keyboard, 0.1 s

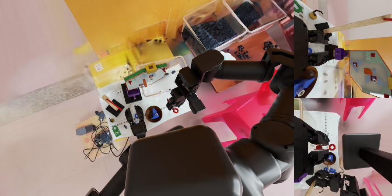R 153 764 163, -7 96 -27, -91 -18 -39, 21. L -83 831 166, -32 27 91, 94 1 33, 29. Camera 900, 1 96 27, 100 -1 0

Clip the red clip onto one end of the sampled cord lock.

R> a4 r10 s6 k3 e2 x21 L> a3 f4 s4 k3 q1 l1
